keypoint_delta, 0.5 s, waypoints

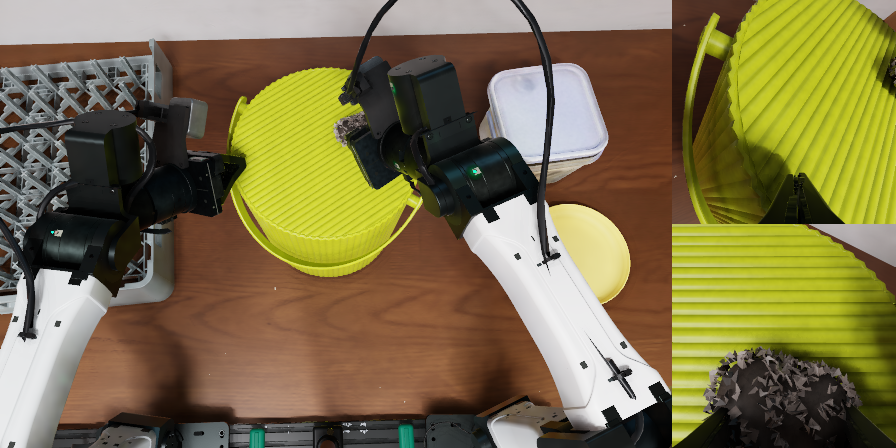R 37 600 326, -41 72 56, 81 1 58, 44. L -127 604 283, 60 56 57, 79 -52 -32, 0. Camera 885, 0 95 32, 100 0 0

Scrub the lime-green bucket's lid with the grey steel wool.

R563505500507506497495505492 L501505502498505497498505496
